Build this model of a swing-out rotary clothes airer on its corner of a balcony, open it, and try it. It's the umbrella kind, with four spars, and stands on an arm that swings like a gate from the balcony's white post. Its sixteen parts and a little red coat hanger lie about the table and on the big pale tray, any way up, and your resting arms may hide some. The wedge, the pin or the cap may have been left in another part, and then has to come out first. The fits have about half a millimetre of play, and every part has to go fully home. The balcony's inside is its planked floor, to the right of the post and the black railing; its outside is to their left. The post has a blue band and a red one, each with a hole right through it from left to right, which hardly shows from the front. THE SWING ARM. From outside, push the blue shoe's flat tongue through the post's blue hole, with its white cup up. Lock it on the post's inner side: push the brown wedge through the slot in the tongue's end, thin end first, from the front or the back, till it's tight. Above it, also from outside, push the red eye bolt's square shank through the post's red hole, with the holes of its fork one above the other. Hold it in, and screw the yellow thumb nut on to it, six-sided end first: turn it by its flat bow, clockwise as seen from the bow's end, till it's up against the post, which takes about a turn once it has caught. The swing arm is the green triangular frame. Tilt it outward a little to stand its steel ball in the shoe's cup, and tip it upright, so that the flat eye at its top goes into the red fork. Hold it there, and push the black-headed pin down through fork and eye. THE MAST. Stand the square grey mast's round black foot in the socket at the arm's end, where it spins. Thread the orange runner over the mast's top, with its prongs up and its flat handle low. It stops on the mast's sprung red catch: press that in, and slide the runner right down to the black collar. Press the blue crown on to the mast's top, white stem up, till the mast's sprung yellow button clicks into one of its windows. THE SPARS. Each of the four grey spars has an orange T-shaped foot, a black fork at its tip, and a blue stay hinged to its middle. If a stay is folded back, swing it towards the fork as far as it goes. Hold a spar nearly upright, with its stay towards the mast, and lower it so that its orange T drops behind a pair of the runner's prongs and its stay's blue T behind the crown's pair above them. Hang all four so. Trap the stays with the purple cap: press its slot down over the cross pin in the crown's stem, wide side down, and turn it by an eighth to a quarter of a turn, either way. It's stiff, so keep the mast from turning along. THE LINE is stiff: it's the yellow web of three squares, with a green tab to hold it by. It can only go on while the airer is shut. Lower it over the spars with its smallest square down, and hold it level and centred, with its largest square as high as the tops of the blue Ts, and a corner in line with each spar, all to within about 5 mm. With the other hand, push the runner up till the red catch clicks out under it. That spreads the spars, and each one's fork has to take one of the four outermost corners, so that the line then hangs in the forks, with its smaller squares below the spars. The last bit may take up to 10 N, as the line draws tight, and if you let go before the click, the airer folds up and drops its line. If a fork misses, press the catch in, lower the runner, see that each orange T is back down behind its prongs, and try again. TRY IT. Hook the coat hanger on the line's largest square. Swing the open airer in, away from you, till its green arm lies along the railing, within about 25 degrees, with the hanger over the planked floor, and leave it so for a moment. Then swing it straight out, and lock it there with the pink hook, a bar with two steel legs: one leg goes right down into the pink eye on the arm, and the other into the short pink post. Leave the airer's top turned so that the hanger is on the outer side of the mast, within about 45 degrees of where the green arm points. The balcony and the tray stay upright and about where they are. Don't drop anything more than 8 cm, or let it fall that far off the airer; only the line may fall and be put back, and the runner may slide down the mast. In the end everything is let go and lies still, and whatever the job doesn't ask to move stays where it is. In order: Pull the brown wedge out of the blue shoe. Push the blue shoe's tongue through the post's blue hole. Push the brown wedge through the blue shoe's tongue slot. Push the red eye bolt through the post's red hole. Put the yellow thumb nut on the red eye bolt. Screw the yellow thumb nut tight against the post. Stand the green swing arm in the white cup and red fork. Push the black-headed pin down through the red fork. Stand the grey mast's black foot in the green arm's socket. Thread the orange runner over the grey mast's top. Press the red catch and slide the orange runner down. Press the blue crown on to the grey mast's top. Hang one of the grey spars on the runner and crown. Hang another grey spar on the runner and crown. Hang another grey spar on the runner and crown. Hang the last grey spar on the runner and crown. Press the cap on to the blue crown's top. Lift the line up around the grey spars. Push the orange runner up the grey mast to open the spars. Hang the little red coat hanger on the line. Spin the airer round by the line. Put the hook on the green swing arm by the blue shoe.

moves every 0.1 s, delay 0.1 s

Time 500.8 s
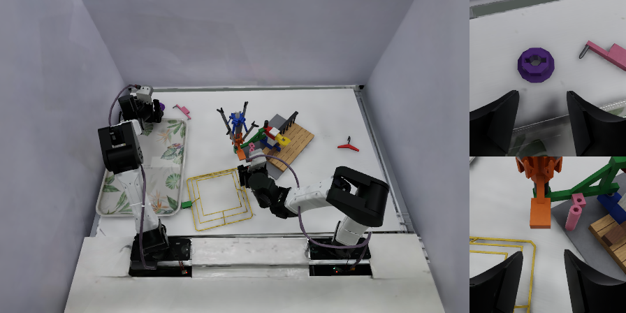C560 R513722370469527591594495534049 L412736449520544588598499479057

R489492514501500503500 L495488508505498501500
R488491514501500503500 L496493505503498501500
R488491514 L498498502
R488492512
